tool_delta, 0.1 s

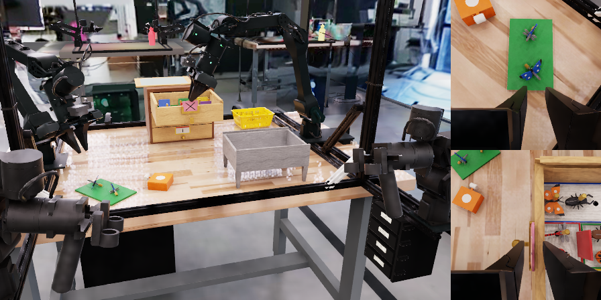R -106 292 1228, -46 88 -13, -26 0 97, 16. L -397 390 1028, 38 89 -26, -55 0 -83, 18. Camera 503, 0 36 93, 100 0 0

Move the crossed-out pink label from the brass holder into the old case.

R498500505500500500501 L500500500500500500499
